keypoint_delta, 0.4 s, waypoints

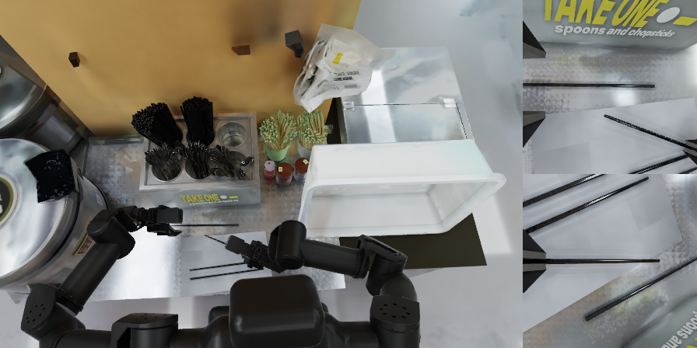R -72 1240 215, -41 88 25, 37 -9 92, 5. L -310 1203 310, 42 90 13, 1 13 -99, 52. Camera 1297, -1 93 38, 100 2 0

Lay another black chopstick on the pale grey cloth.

R491500504496499495490501487 L500501499502500496501499505
